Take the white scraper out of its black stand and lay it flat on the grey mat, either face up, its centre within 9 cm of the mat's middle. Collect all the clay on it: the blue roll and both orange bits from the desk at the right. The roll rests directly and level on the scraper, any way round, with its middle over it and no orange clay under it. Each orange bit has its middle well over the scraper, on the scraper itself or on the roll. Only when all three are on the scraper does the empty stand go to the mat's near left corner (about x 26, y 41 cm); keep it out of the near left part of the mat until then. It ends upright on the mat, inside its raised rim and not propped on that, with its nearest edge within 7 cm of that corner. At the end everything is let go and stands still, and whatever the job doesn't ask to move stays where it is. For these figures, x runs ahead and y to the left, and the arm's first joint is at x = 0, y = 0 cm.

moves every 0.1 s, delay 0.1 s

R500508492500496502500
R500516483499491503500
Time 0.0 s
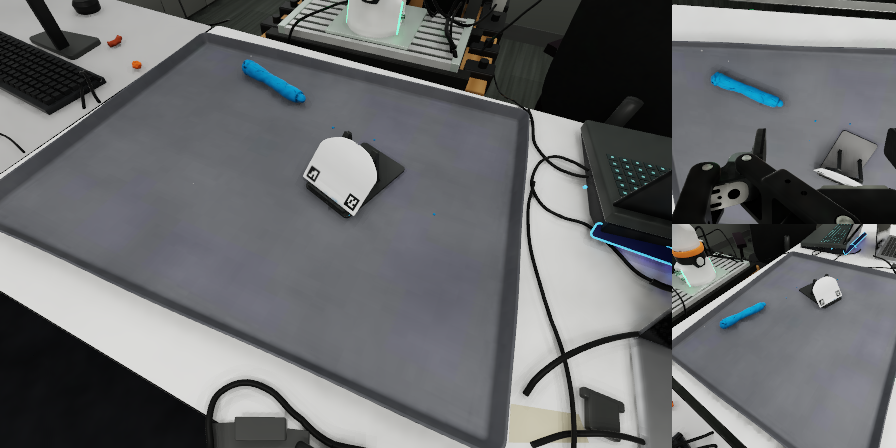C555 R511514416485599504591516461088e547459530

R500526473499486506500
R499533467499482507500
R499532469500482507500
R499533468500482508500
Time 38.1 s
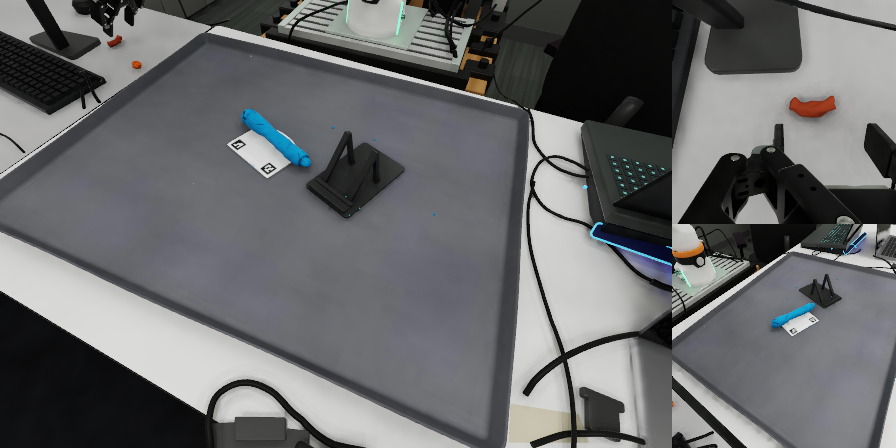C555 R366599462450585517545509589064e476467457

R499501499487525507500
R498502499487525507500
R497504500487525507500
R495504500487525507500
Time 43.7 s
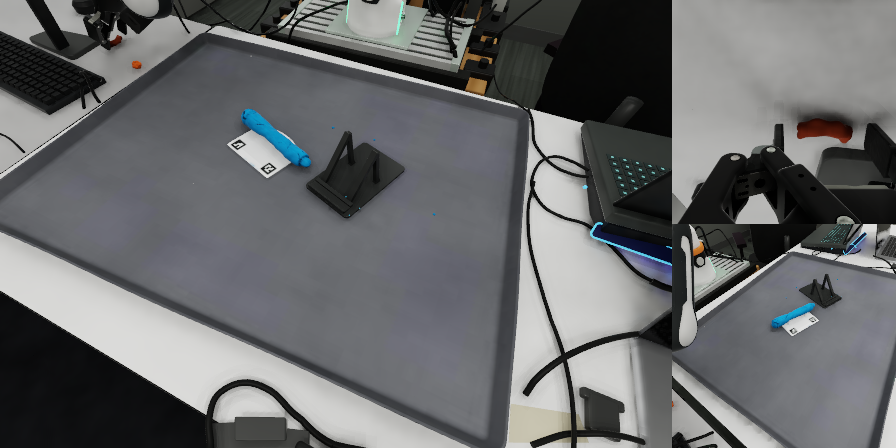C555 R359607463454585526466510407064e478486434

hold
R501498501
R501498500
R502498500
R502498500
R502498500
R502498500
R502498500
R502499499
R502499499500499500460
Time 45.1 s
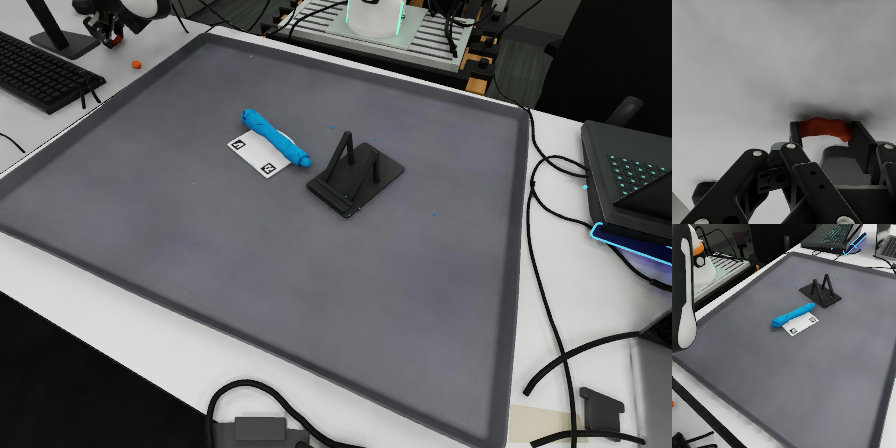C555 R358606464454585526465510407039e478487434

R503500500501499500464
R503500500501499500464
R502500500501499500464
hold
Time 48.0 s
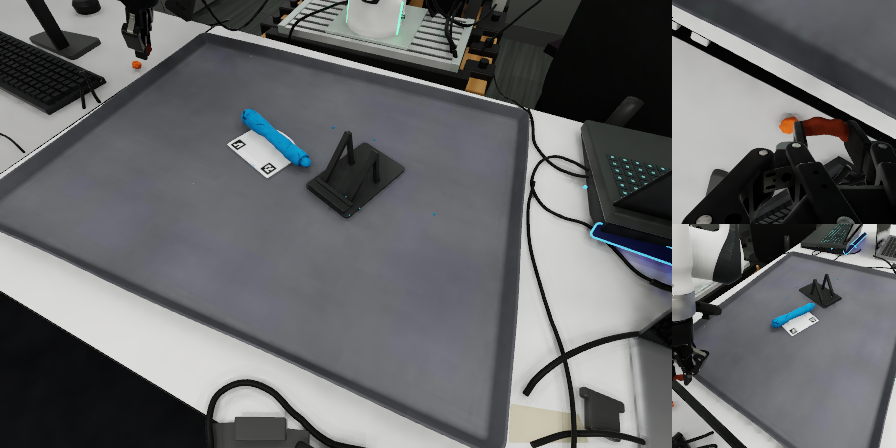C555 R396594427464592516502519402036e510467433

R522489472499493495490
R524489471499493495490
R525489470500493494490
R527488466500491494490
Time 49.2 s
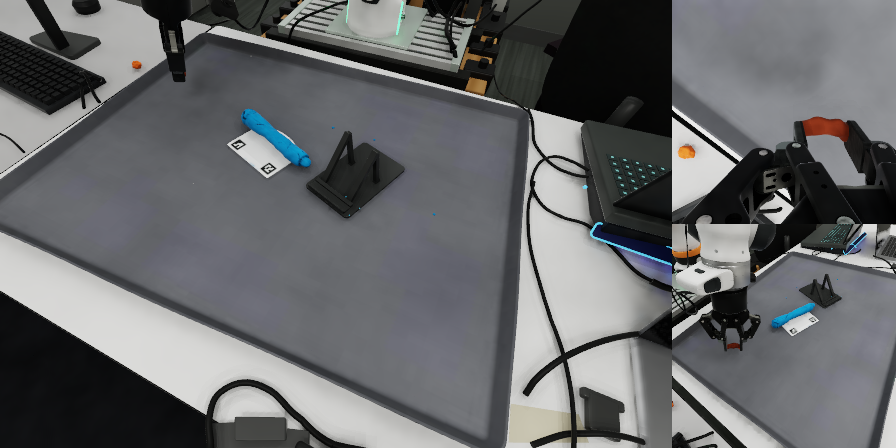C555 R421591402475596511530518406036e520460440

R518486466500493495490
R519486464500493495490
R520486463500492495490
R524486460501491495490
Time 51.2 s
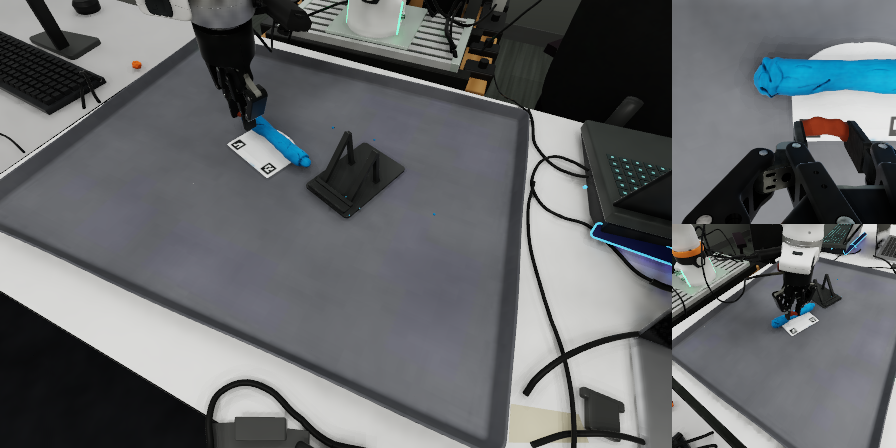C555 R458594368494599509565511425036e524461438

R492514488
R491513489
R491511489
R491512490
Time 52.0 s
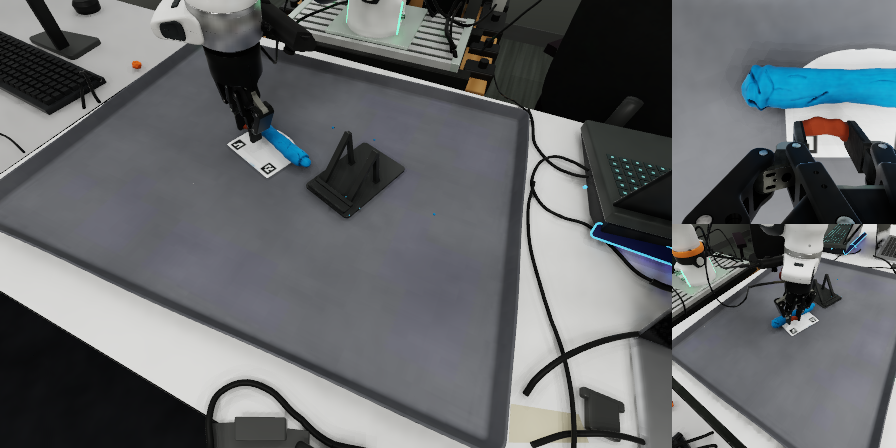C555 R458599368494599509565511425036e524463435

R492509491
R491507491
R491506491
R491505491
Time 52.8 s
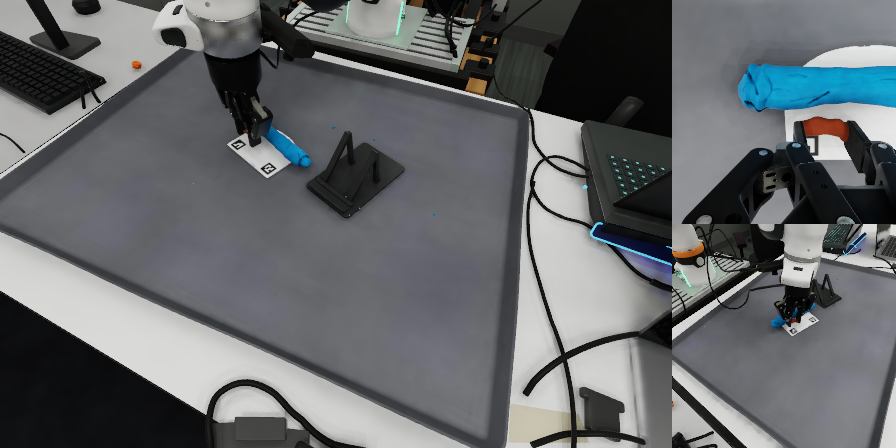C555 R457601367494599508564510424036e523465433

R496501494
R498500496
R500499498
hold
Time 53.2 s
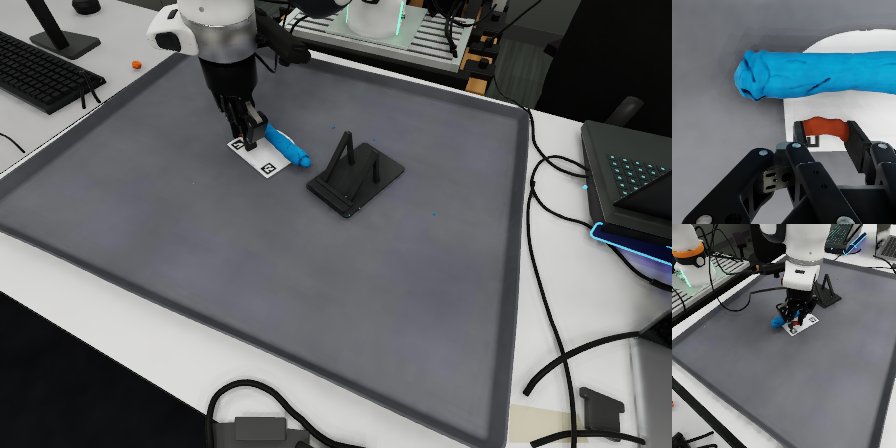C555 R456602366493599508564510423036e523466432

R502499501
R502499502
R502499502
R502499502
R502499502
R502499502
R502499502
R502499502
R502499502501500499518
R502499502501500499518
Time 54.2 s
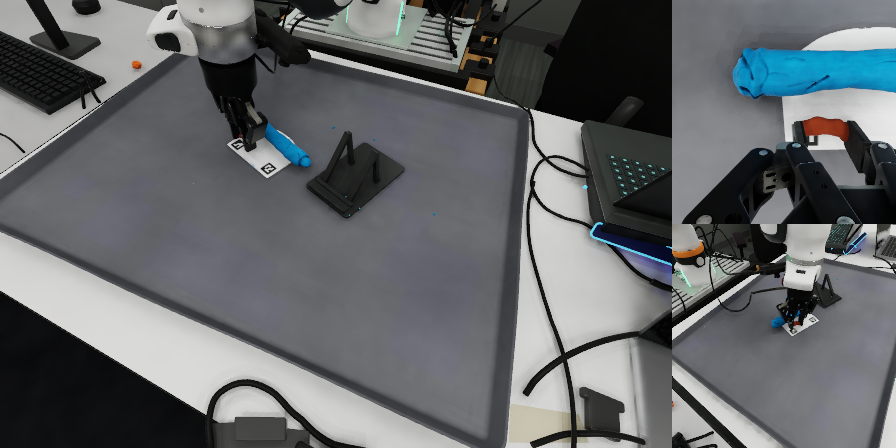C555 R456602365493599508564510424036e523466432

R501499502501500499518
R501499501500500500511
hold
hold
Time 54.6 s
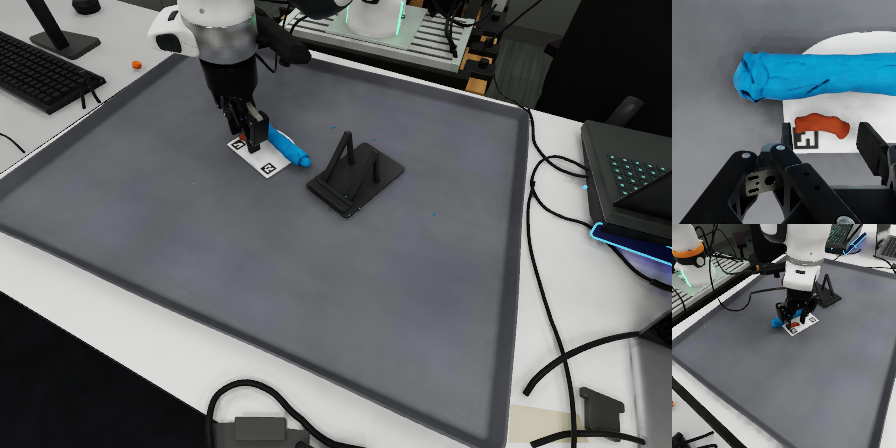C555 R456602366493599508564510424054e523466432

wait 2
R500488500
R500477500
R488467512500504501500
R477460523500508501500
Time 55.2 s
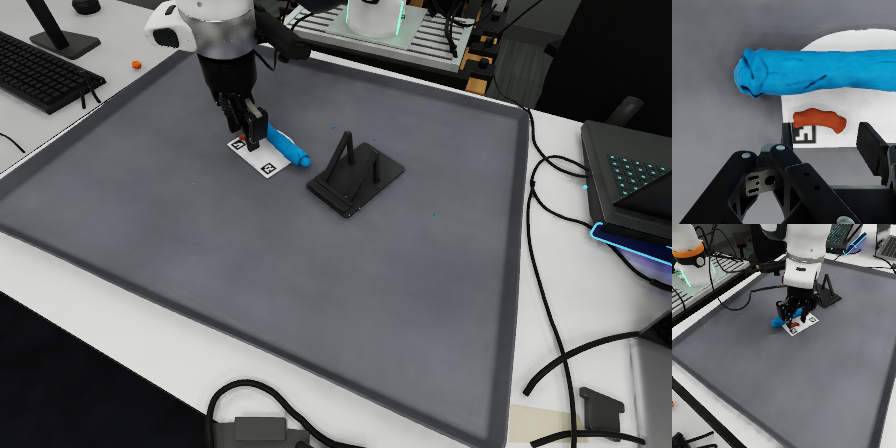C555 R455598365493600507564510424054e522464435

R469470533499511501500
R467483538499513501500
R468494540499513502500
R479500529500510502500
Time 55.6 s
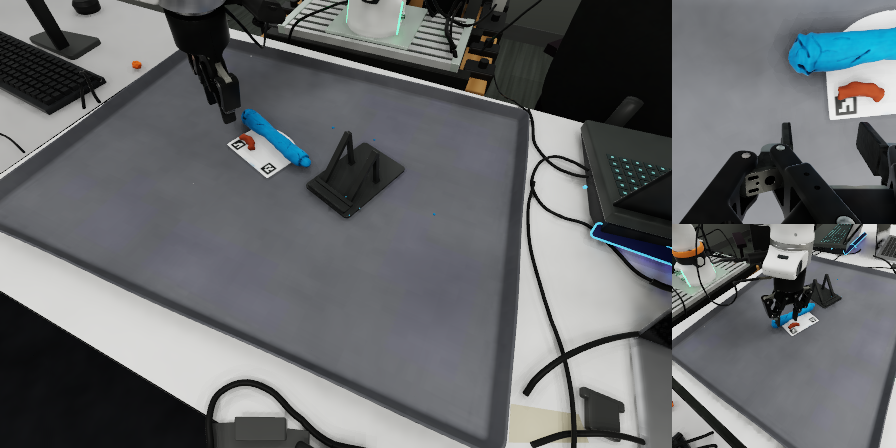C555 R446590375494600507555509417054e520460440

R477502527499510503500
R473502525498511504500
R466501529497512504500
R472500523498510504500
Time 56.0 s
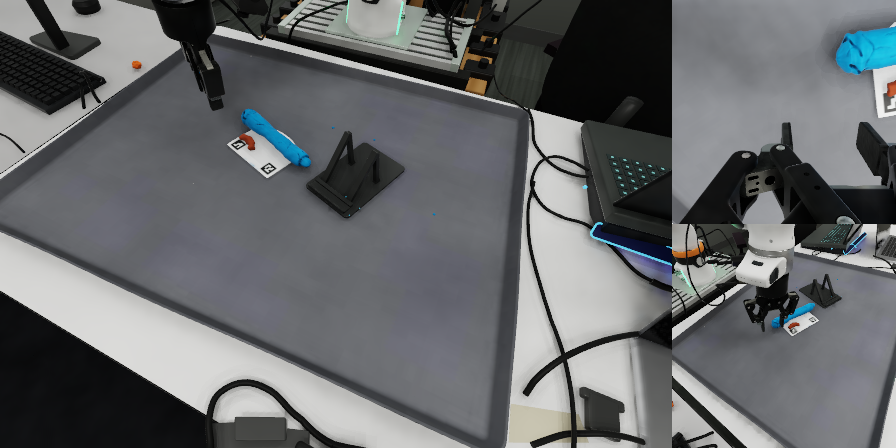C555 R439591383494600507547509412054e517458442

R471500524497510503500
R470500524497511504500
R465500528497513504500
R473500521497510503500
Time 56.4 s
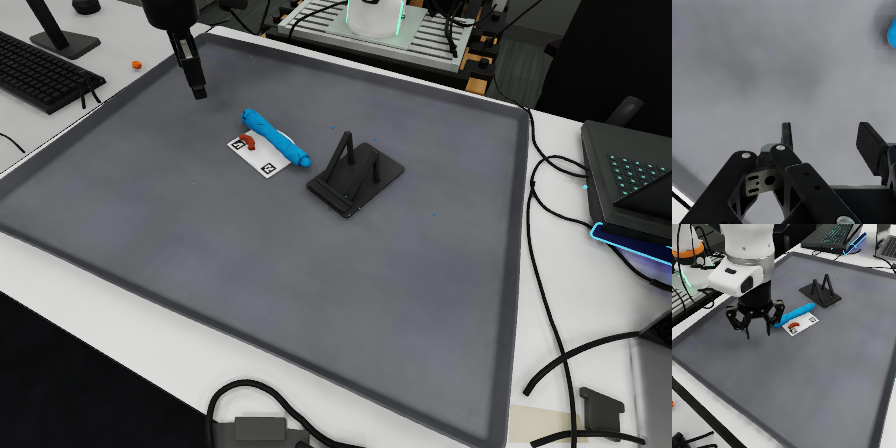C555 R430591392493600507539509408054e514458443

R472500522497510503500
R470501523496511503500
R466501527496512504500
R472501521497510503500
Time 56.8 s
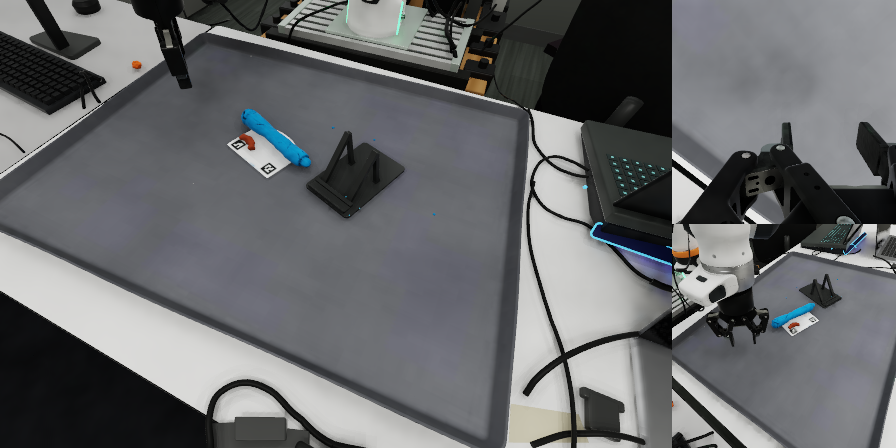C555 R423591399493600506530508405054e511458444

R470501522497510503500
R468502523497510504500
R463503527497511504500
R470503521498508504500
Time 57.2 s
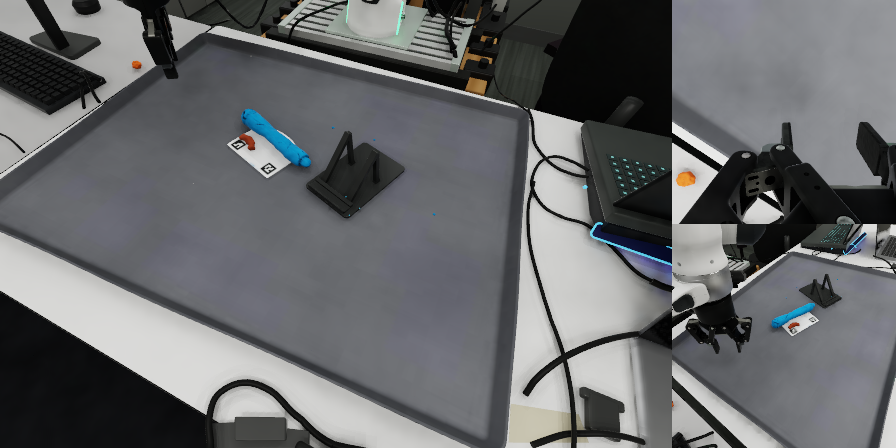C555 R416591406493600505521507403054e508458445

R468505523498508504500
R465506524498509504500
R460508527498510504500
R466507521499507504500
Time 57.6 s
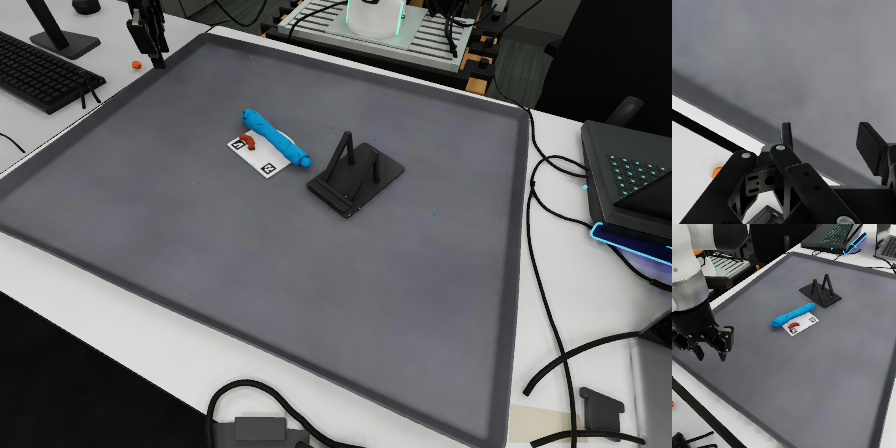C555 R408591415492600503510504401054e504458446

R463508521500508504500
R461508521499509505500
R456510525499510505500
R463509519500508505500
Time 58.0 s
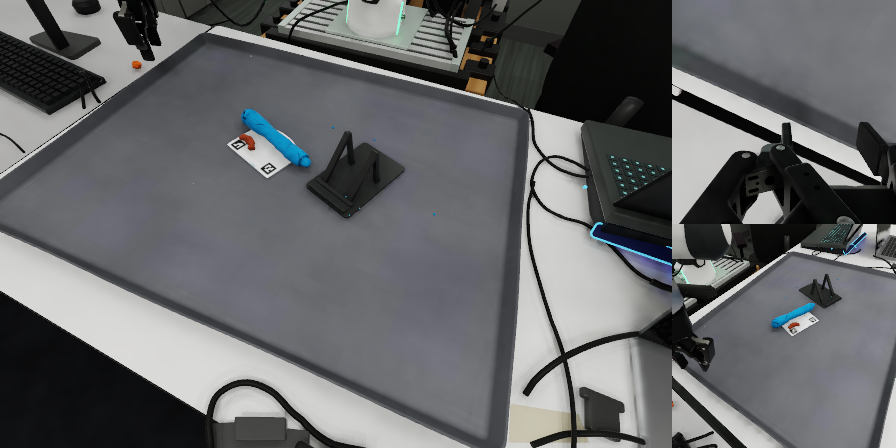C555 R402592422491600502501502400054e501459447

R466509518500507504500
R468509515500506504500
R468510514500506504500
R468510515500506504500
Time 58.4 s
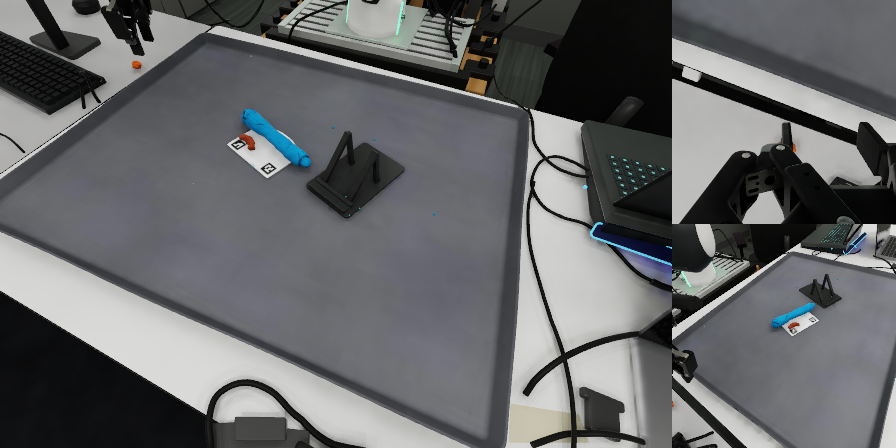C555 R395593429490600502492501400054e497461446

R470510514500506504500
R472509512501505504500
R477508508501503504500
R479508506501502503500
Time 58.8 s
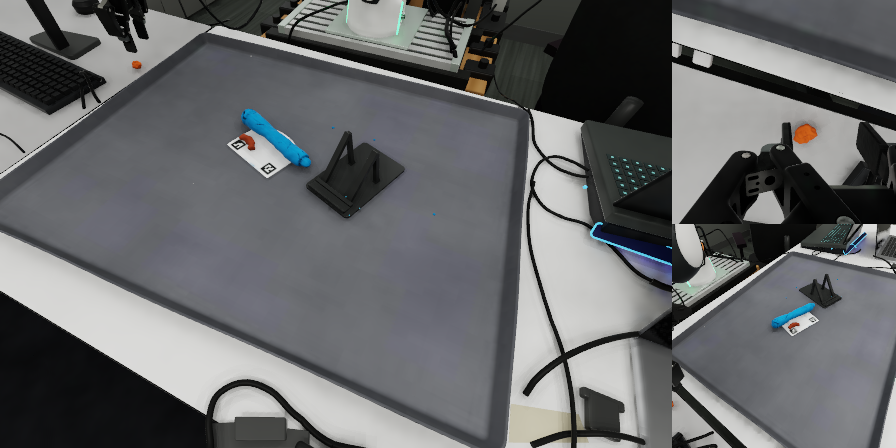C555 R389594434489599502485500401054e493463446

R480508505501502503500
R481507504501502503500
R481507505501502503500
R482507505500502503500
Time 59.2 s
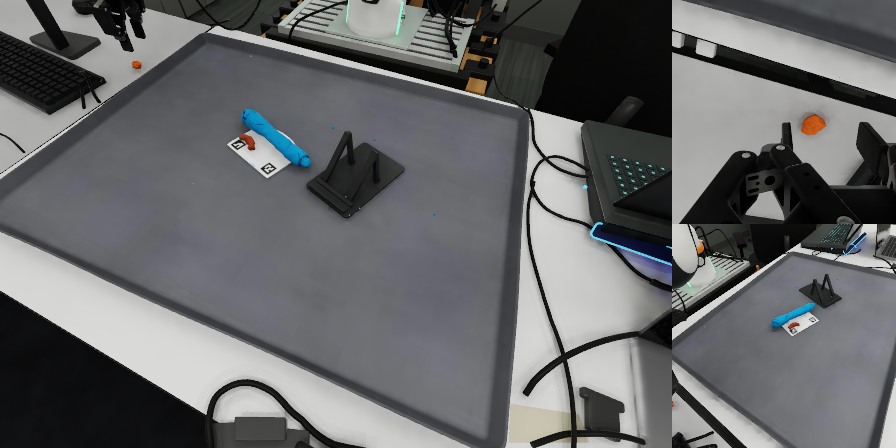C555 R387594436489599502483500401054e492464445

R484507504500502503500
R483507505501502503500
R483507505501501503500
R484507503501501503500
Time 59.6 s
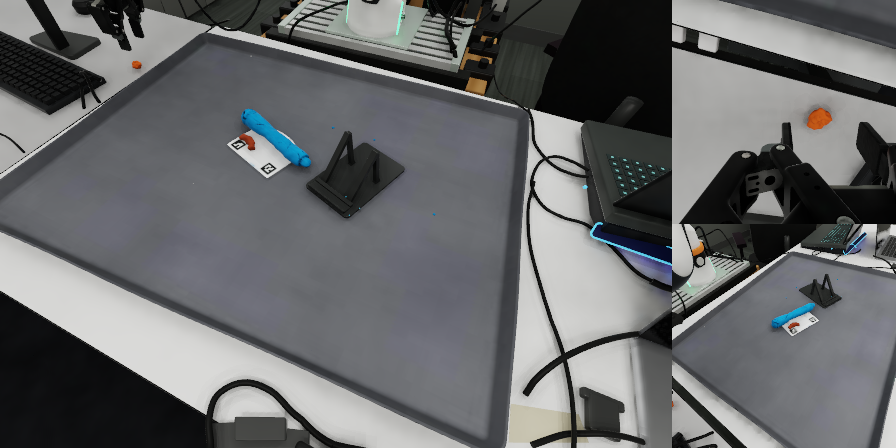C555 R385595437489599502481500402054e491465445

R486507502
R487507501
R488506500
R488506500
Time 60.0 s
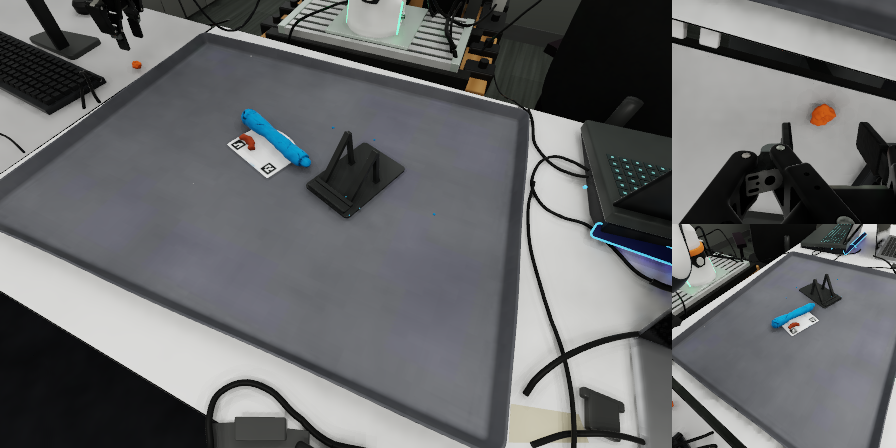C555 R385595438489599502480500402054e490465445

R489506500
R490506500
R493505501
R496502501
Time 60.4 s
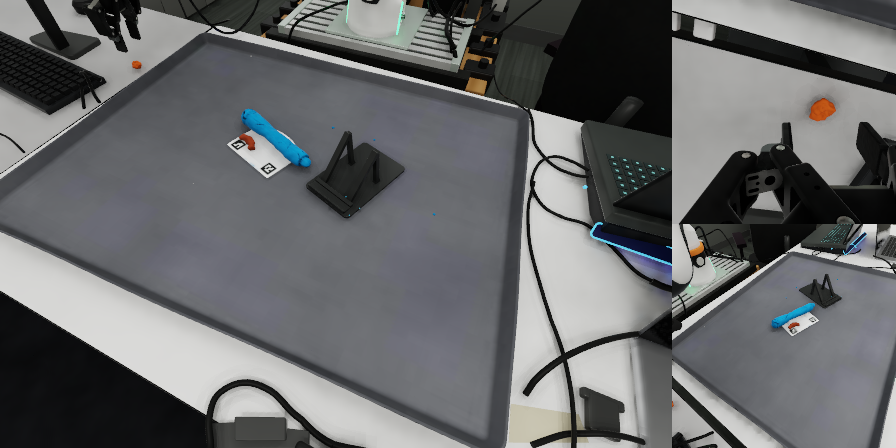C555 R383596437487599502480500402054e489467444

R498500500
hold
R501498499
R501498500
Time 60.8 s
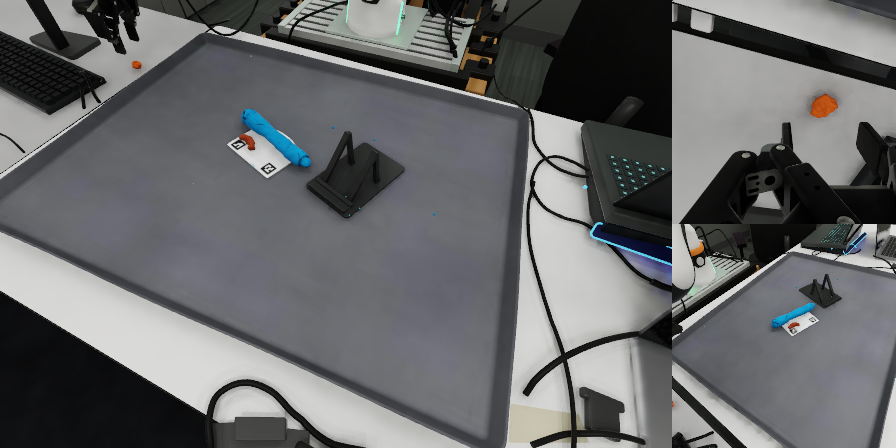C555 R381597438486599503481500402054e488468443

R502498500
R502498500
R502498500
R502498500
R502498500
R502498500
R502505498
R503513497
R503518496
R502521497
R500518500
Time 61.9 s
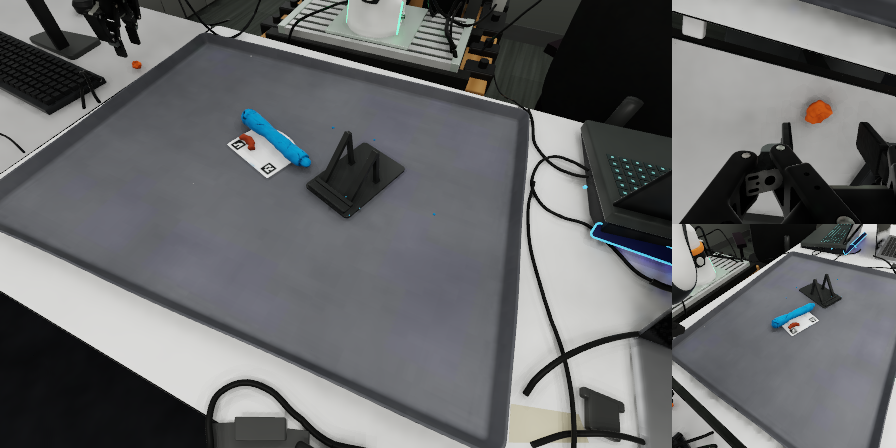C555 R382599436487599502481499402054e488468443

R499518501
R498517502
R498516502
R498516502
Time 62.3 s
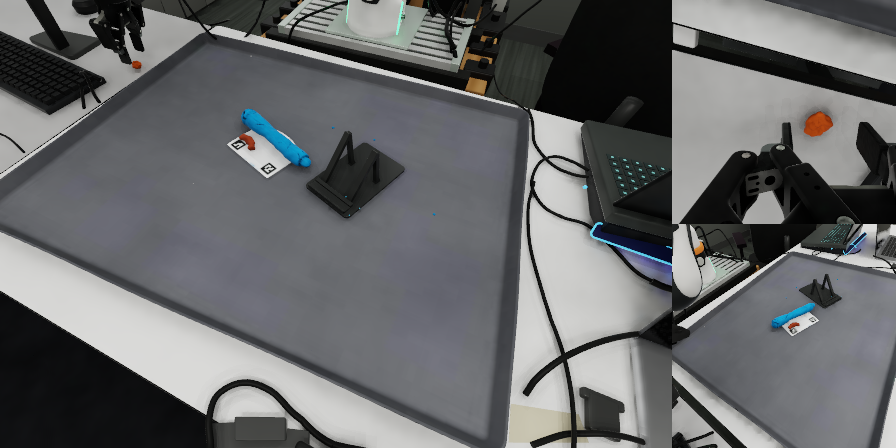C555 R383602436487599501481499402054e487469442

R498516502
R497514502
R497514502
R497514501
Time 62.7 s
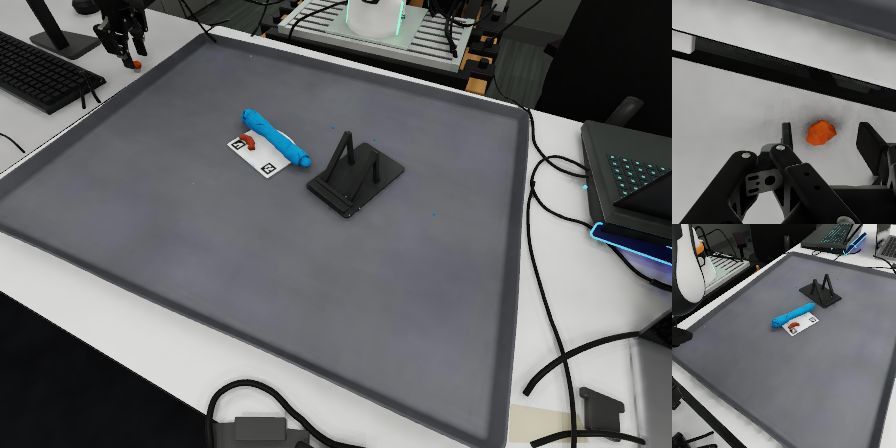C555 R383605436487599502481499402054e486471442

R497512501
R496510501
R496508501
R496507501
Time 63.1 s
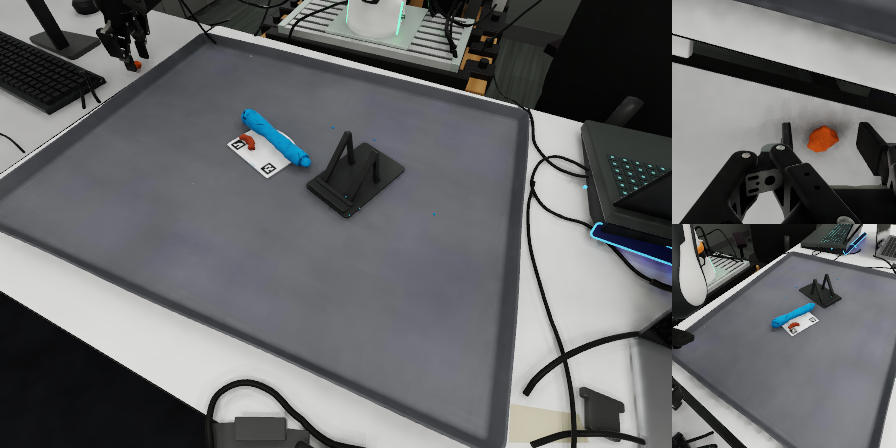C555 R384606436487599502481499402054e485471441

R496507501
R496507501
R496506501
R497505501
R497503500
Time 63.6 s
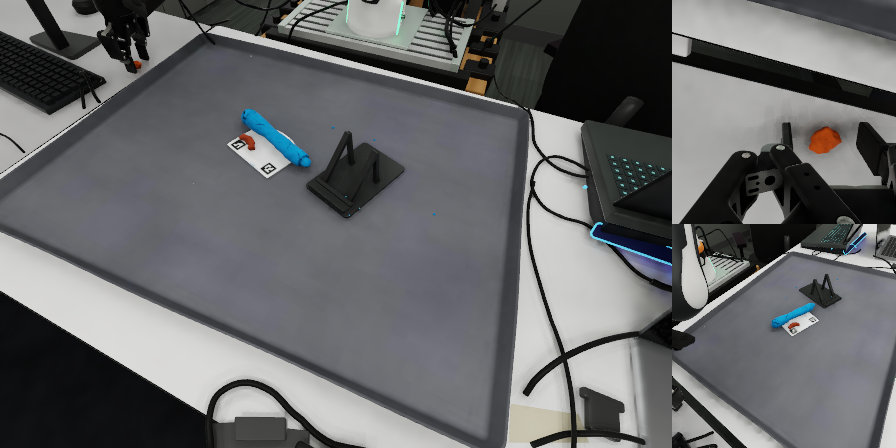C555 R383607436487599502481500402054e485472441

hold
hold
hold
R501498500
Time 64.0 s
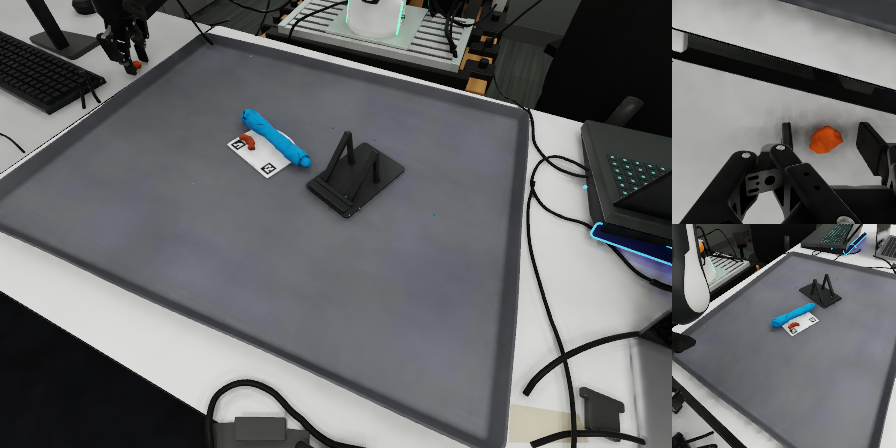C555 R382608436486599503481500402054e484473440

R502499500
R502499500
R502499500
R502499500
R502499500
R502499500
R502499500500500500460
R502498500500500500460
R502498500500500500460
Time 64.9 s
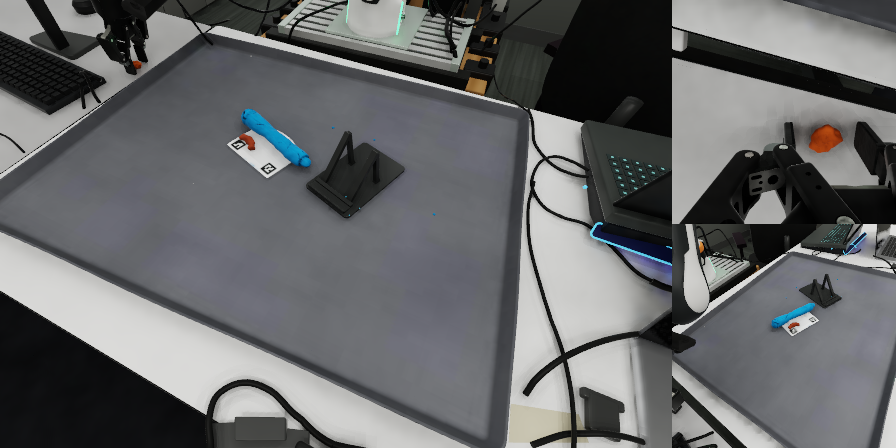C555 R382608436486599503481500402041e484473440

R503500501500500499460
R503501502500500499468
R504501501500500499478
R504501501500500499484
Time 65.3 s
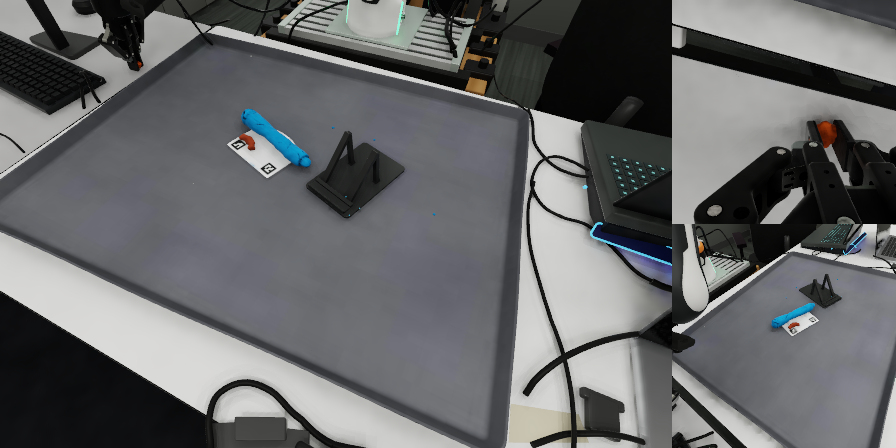C555 R382607436486599503481500402017e484473440

R504501501500500499484
R504501501500500499484
R503501501
R503501501
R502501500
R502501500
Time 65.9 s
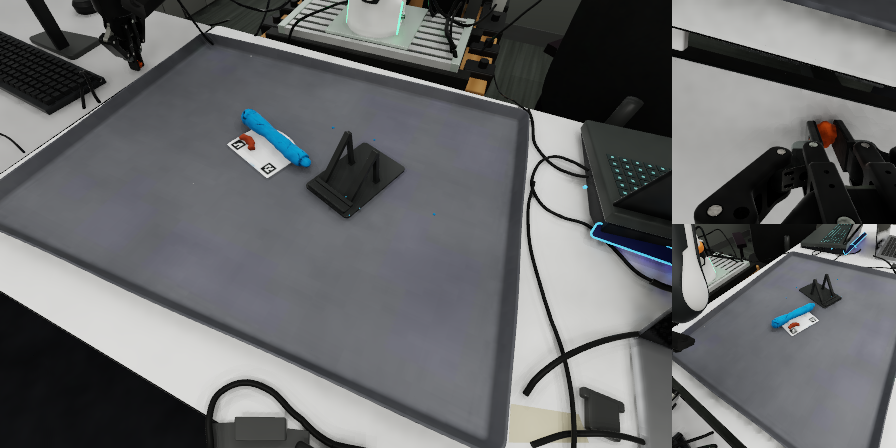C555 R382607436486599502480500402017e485472441

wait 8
R502490500
R503479500
R514464489500497500490
R522450478500494501490
R529451468499491502490
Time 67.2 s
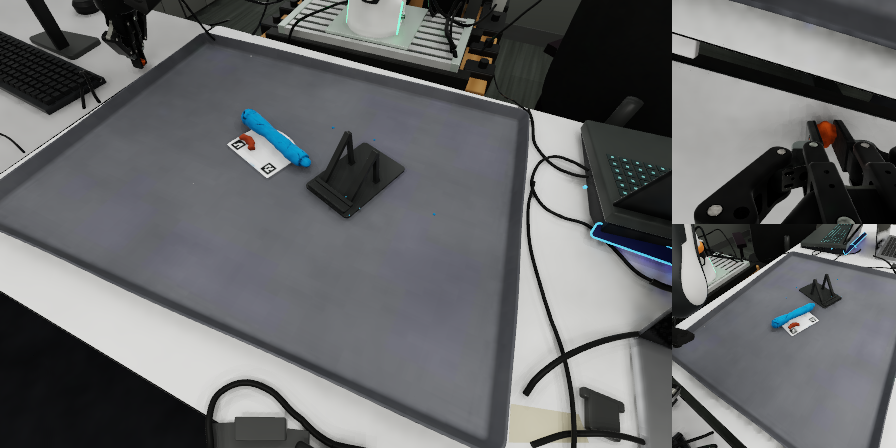C555 R386603435489599503485502401017e488469442

R533459463499490502490
R534469465498489502490
R522479478499493503490
R519482480499494503490
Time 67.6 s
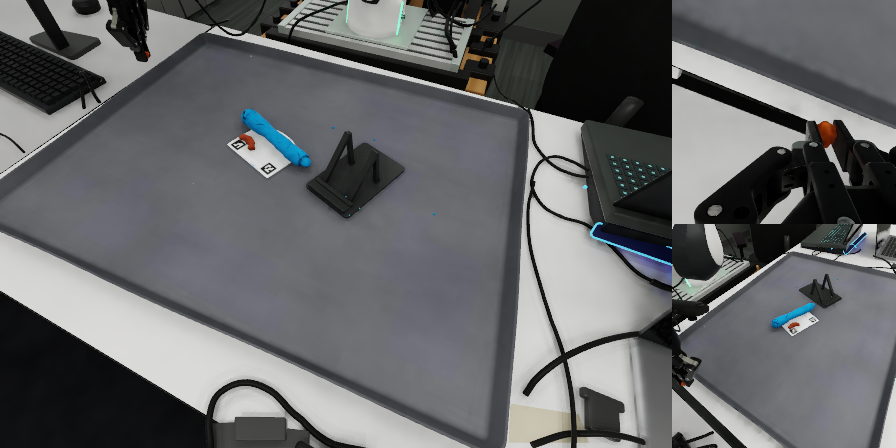C555 R397595423490599501499501400017e496462445

R518483478499494504490
R520482472499493505490
R514483476499496505490
R515483473498496505490
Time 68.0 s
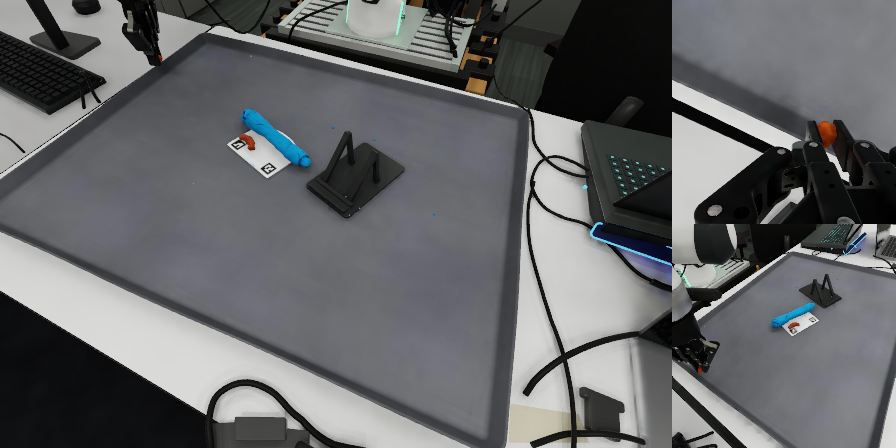C555 R406594416491600500509501400017e501459447

R515483472498496506490
R518483468498496506490
R512485474498498506490
R514485472498497505490
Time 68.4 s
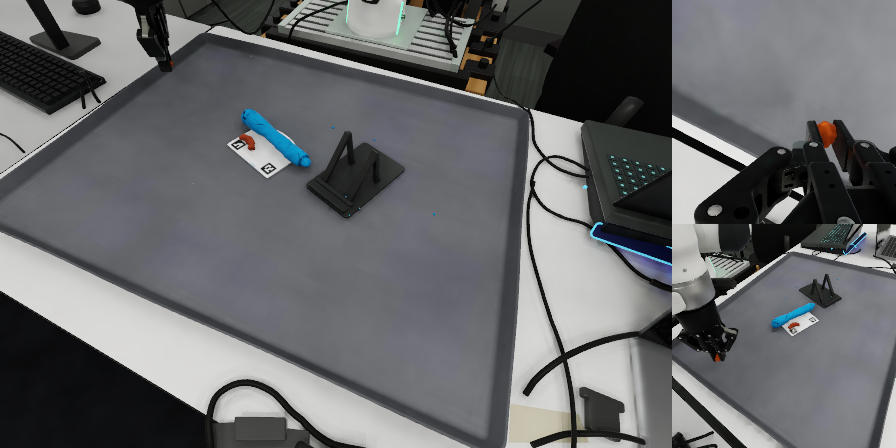C555 R413593409491600500515501401017e504457448

R514486471497497505490
R517485467497496505490
R512486473497497505490
R514486470497496505490
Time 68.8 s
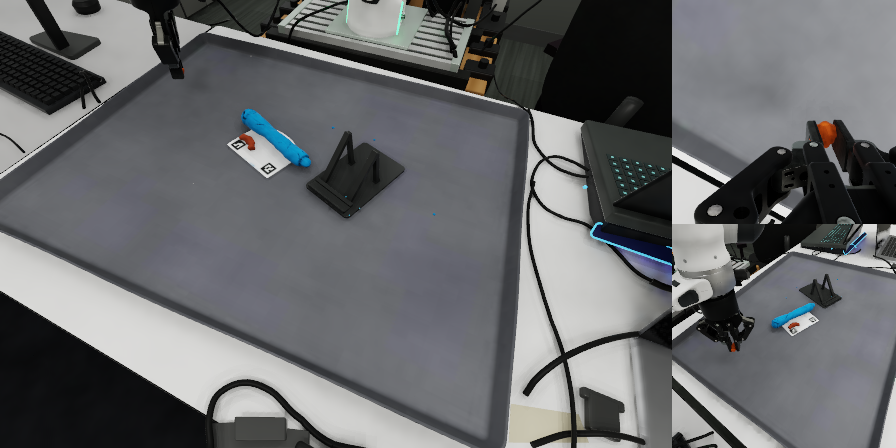C555 R422591400491600500523502403017e508455449

R516487468497495505490
R520486463497494505490
R514487469496496505490
R515487467496496505490
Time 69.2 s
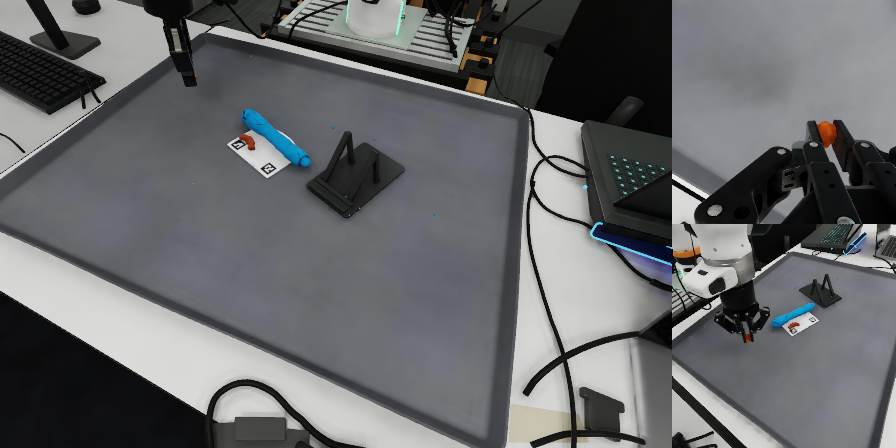C555 R429591393491600499530502405017e511455450

R516488466496495505490
R519487462496494504490
R513488468496496504490
R514487466496496504490
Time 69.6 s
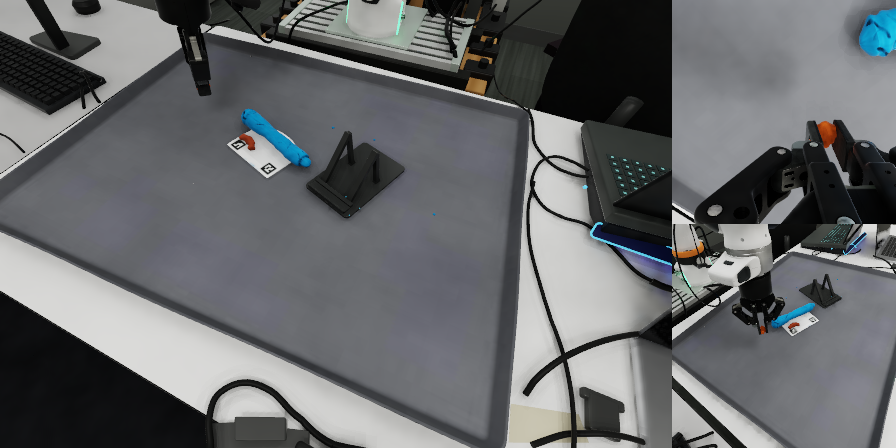C555 R438590385491600498538501408017e513454450

R515487464496495504490
R519486459496494504490
R512486464496496504490
R513486463497496504490
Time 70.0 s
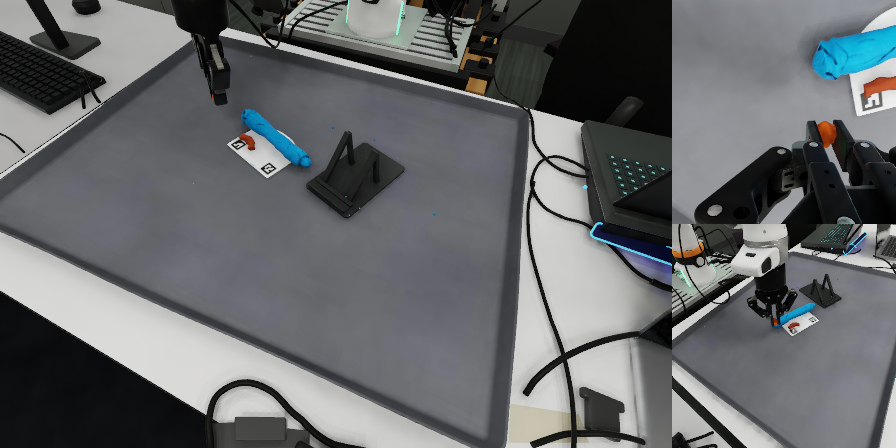C555 R446590378492600496546501411016e515454450

R514487461497495504490
R518487457497494504490
R513488464497496504490
R514491463498496504490
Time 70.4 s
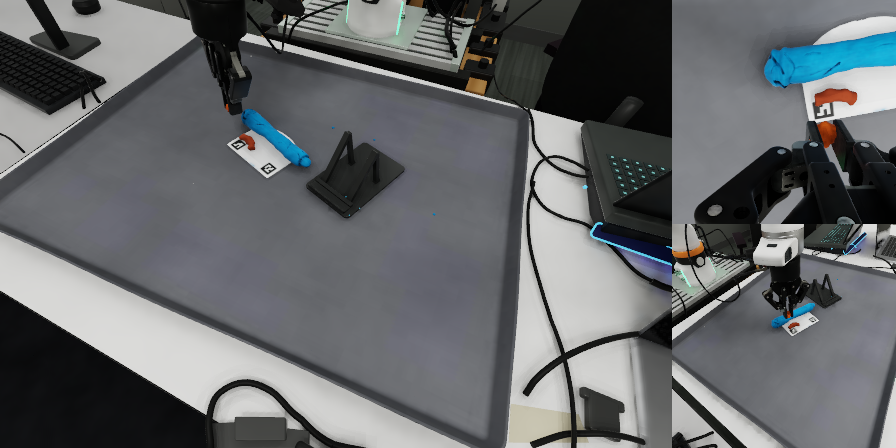C555 R456588368491599494555500417016e517454449

R515494462498495503490
R519496458498493503490
R512497464499495503490
R505506472499497503490
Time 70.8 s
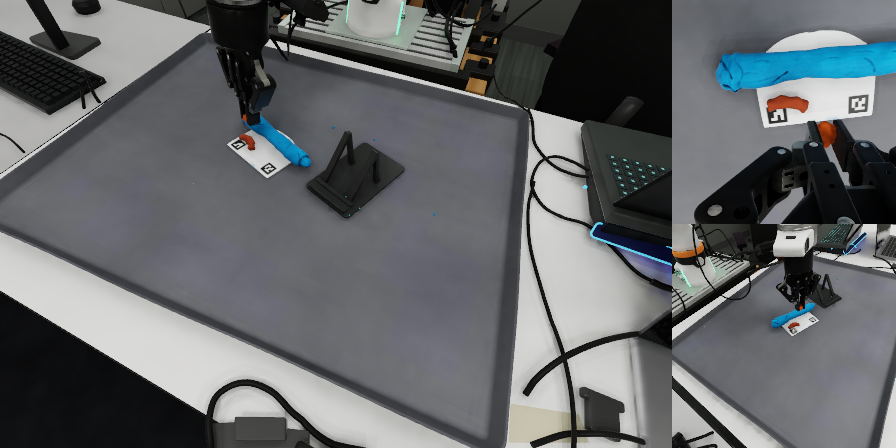C555 R464588361492599492562499421016e519455447

R499515480499499503490
R496520483499500503490
R496522483498501503490
R494520481497501503490
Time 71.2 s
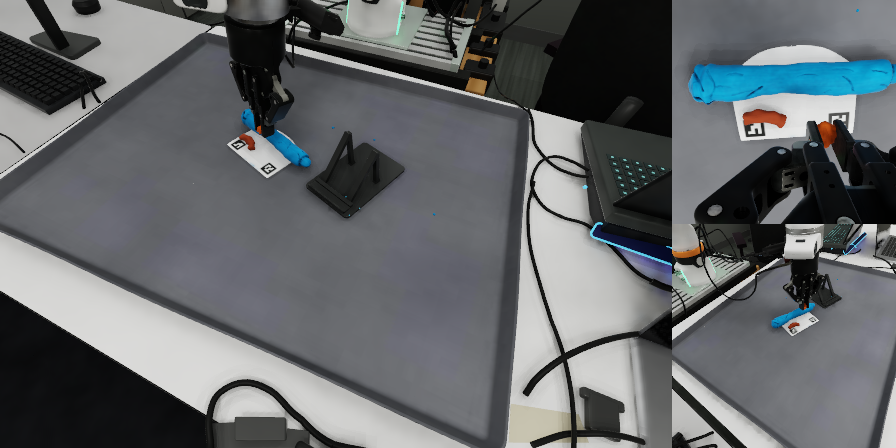C555 R468592360492600494564501423016e520456445

R492518481496501503490
R489511481496502503490
R488509482496502503490
R487507483495502503490
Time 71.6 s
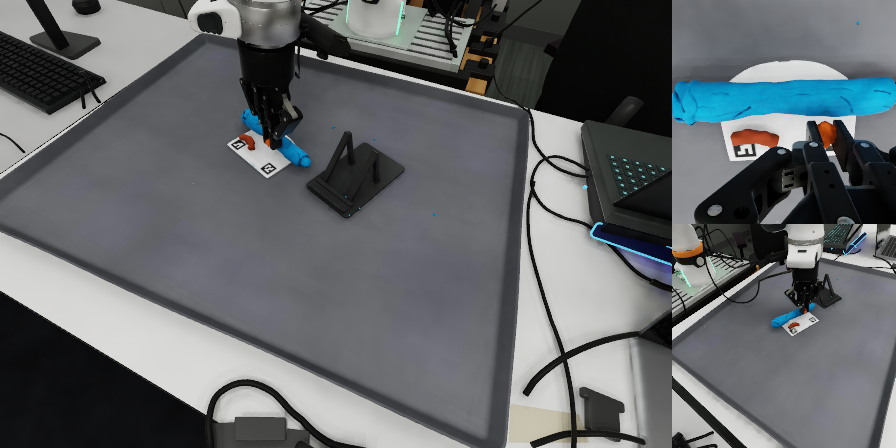C555 R470598359492600495564502423016e521459441

R487506483495502503490
R487506484495501502490
R488507485496501502490
R488506486496501502490
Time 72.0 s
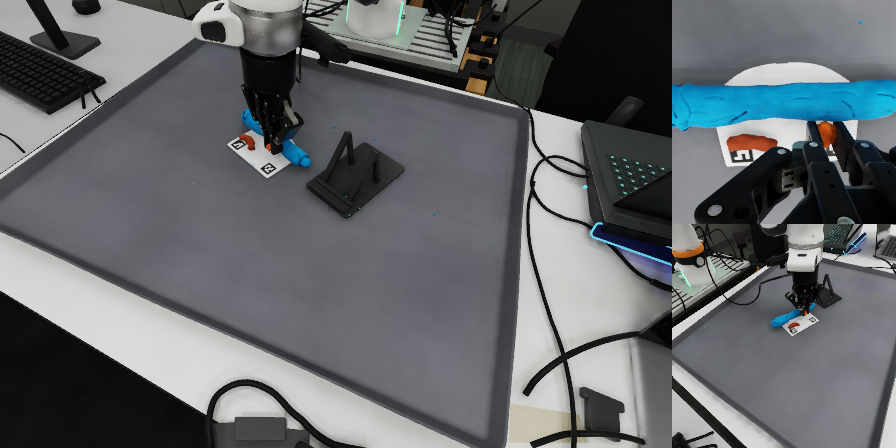C555 R470600359491599494564501423016e521460439

R489507487496502502490
R489508487497502502490
R489508488497502502490
R490506488497501502490
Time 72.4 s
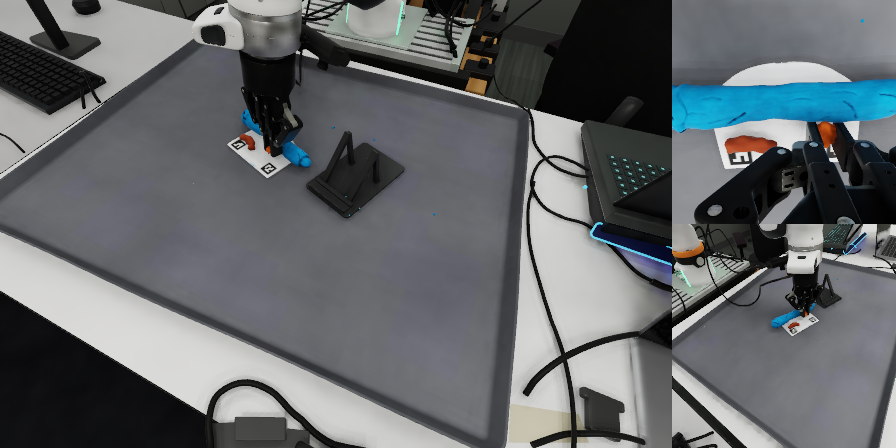C555 R469601359491599494564501423016e520460439

R490505488497501502490
R489502487497501502490
R489501487496502502490
R488500486496502502490
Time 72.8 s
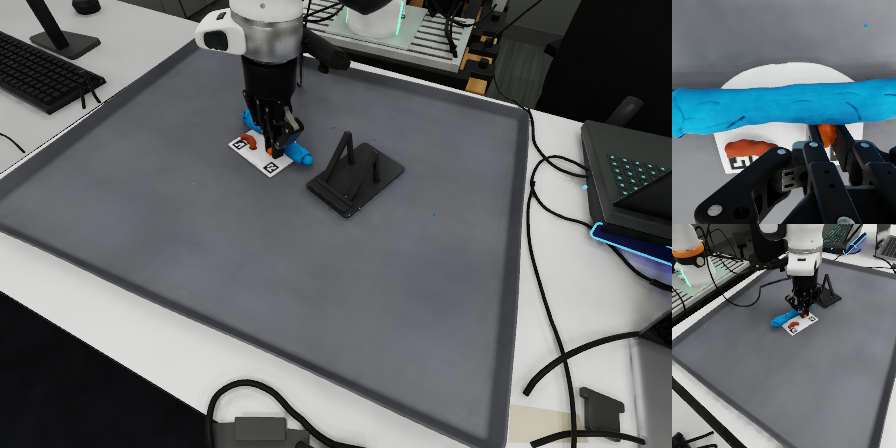C555 R470602359491599494564501423016e520461438

R489500487497501502490
R492500490
R495500493
R498499496
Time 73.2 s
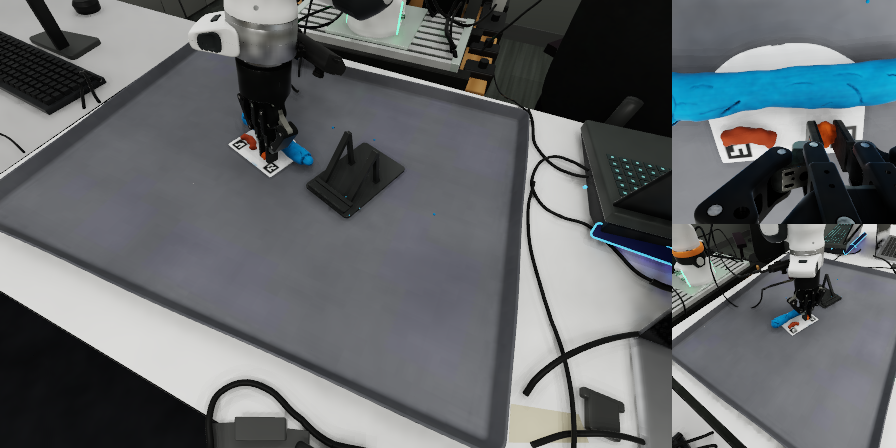C555 R467603356490599492563500422016e520462436

hold
hold
R501499502
R501499502
